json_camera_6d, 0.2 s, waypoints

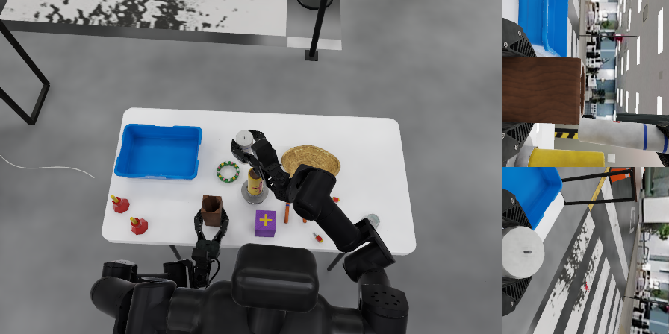R -27 -93 1124, -48 -55 69, 83 -52 17, 56. L -138 156 1264, 7 -90 43, 100 6 -3, 65. Camera 1298, 1 -44 -90
{"right": {"position": [-0.027, -0.093, 1.124], "rotation": [-0.268, -0.652, -0.709, 0.835, -0.525, 0.166], "gripper": 0.056}, "left": {"position": [-0.138, 0.156, 1.264], "rotation": [0.000, -0.430, -0.903, 0.998, 0.063, -0.030], "gripper": 0.065}}

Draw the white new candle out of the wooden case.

{"right": {"position": [-0.016, -0.104, 1.144], "rotation": [-0.257, -0.679, -0.687, 0.860, -0.485, 0.159], "gripper": 0.043}, "left": {"position": [-0.138, 0.156, 1.264], "rotation": [0.000, -0.429, -0.903, 0.997, 0.065, -0.031], "gripper": 0.051}}
